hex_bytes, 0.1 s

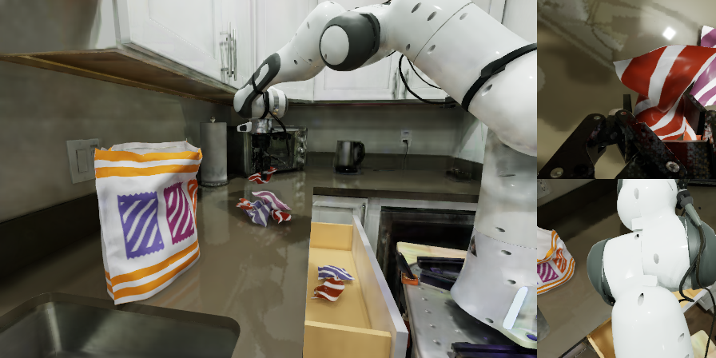R -29 205 999, -1 100 1, 41 1 -91, 55. Camera 308, 0 21 98, 100 -1 0

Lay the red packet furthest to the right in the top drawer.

8018017FB800800800D34
